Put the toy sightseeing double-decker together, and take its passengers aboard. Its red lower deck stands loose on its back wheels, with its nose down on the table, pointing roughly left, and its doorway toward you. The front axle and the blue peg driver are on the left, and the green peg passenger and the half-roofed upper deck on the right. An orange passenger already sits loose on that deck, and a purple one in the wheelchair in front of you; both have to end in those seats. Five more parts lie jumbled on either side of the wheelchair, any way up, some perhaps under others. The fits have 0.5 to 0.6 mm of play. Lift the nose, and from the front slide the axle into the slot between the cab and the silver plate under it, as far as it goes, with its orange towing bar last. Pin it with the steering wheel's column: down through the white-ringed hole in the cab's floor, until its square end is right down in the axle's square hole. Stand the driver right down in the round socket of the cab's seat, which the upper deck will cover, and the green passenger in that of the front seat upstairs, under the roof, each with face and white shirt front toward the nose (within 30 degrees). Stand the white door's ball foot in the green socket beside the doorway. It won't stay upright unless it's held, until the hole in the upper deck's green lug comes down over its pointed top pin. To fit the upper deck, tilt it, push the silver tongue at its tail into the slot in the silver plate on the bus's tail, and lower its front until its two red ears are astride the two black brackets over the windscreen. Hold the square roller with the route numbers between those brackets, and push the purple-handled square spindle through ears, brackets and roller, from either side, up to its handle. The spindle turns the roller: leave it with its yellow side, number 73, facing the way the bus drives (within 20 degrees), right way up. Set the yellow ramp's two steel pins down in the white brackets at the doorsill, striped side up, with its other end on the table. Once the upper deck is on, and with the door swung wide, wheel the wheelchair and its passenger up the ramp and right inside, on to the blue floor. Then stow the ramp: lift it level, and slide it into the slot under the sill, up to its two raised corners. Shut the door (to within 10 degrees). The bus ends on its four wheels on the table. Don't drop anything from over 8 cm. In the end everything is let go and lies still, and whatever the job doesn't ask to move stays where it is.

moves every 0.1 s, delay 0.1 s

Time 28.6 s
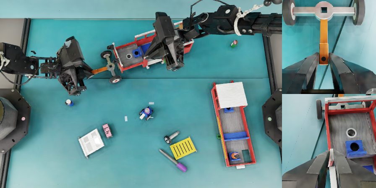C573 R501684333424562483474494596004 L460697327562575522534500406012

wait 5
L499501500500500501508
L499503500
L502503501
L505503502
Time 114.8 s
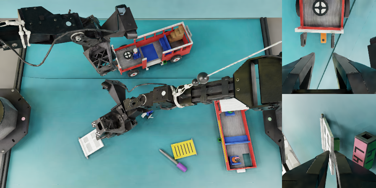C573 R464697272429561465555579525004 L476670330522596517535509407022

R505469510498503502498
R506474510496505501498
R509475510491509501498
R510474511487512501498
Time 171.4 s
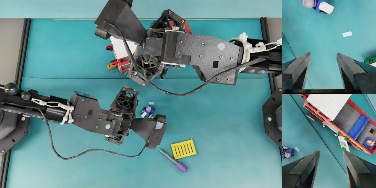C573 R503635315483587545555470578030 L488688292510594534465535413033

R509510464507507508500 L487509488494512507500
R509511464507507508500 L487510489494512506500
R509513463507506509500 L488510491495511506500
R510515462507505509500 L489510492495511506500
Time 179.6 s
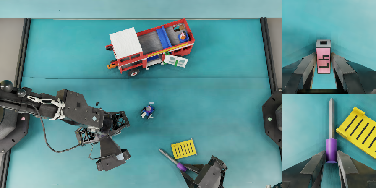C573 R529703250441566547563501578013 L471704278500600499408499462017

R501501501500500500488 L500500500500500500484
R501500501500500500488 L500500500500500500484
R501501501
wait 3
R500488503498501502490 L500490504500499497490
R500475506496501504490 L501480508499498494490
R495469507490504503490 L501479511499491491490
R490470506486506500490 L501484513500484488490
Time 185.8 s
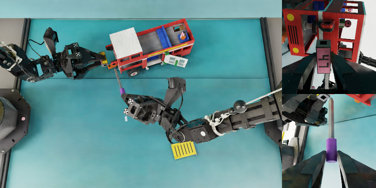C573 R484681303427534559553582519013 L471680333593519530518402507017

L499500505
L499500505
L499500503
L500500502
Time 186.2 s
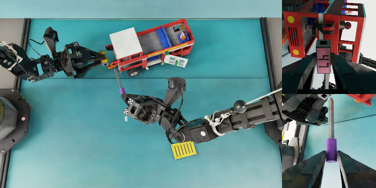C573 R484681303427534559553582519013 L471680334593519531518402507017

hold
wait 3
L500500502502500500490
L500500503504500501490
L502500502502500501490
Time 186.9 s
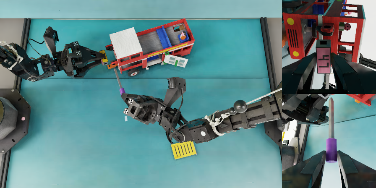C573 R484680303426534559553582519013 L471680334593518531518402505017

L505500502500501500490
L506500501
L507500501499502500490
L505501499
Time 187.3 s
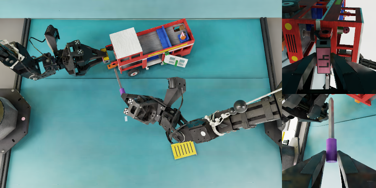C573 R484680303426534559553582519013 L472680336593518531518402504017

L503501498
L501501498
L501501498
L501501498
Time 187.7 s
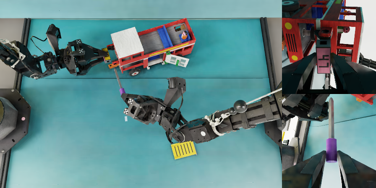C573 R484680303426534559553582519013 L473680336594518530518402504017

L501501498
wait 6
L503500499499502500490
L506500498499503500490
L505499499
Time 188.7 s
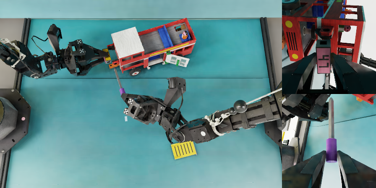C573 R484680303426534559553582519013 L474680335594519529518402505017

hold
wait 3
L501499497501501500490
L502499495
L505499497
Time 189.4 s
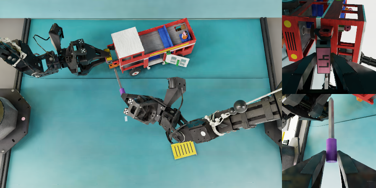C573 R484680303426534559553582519013 L475680335594519528518402505017

L508499498502500499490
L507499498
L506500500501499499490
L506499503500498499490
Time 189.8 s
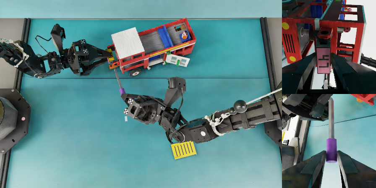C573 R484680303426534559553582519013 L476680335594518529518402505017

L505500503501498499490
L502500502
hold
hold
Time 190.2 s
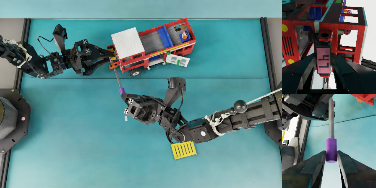C573 R484680303426534559553582519013 L478681336594518530517402505017

hold
hold
hold
hold
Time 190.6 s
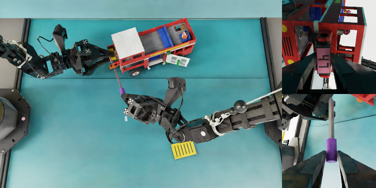C573 R484680303426534559553582519013 L478680336594517530517401505017

hold
R503499502 L500499501499498500490
R505496503499499499490 L501499501
R507495504 L501499502500497500490
R507498504
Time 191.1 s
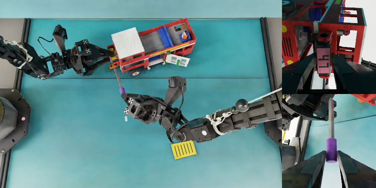C573 R485679303426534558553583519013 L478680336593517531516401505017

R504502505
R501505505
R501507507500500498490
R501508505
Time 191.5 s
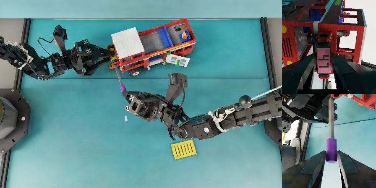C573 R485679305426534558553583519013 L478680336593517533516402505017

R501507502
R501506500
R501506500 L500498500
R501506500
R501506501
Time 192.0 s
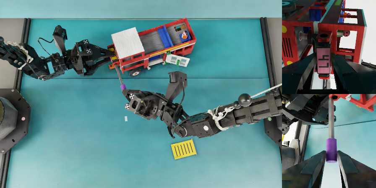C573 R485679305426535558554582519013 L478680336593517533517402505017

R501504501
R501502501
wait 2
R499501503
R498501506
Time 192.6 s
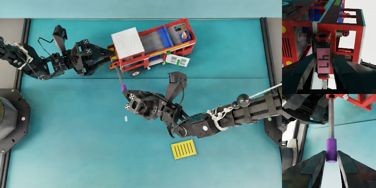C573 R485680306426535558554582519013 L478680336593517533516401505017

R498501507
R497499507
R496498507
R496498508
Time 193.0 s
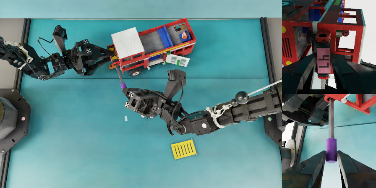C573 R485681307426536558555581520013 L478680336593517533516401505017

R496498509
R497498510
R497498510500502501490
R496498510
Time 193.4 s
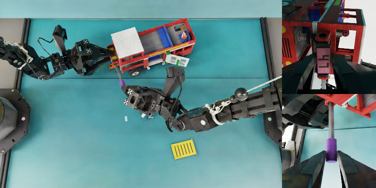C573 R484681309426536557555581520013 L478680336593517533516401505017

R496498511
R496499510
R497498508
R500500500500500500490 L500501498
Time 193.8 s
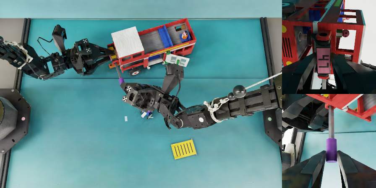C573 R484681311427536558555581520013 L478680337593517534516401505017

L501500498
L500500498
L501500498
R499499503 L500501498
R498499506 L500500498
R497500508
R499499511500501500490 L501500498
R500497514501503501490 L501499498
R500498512
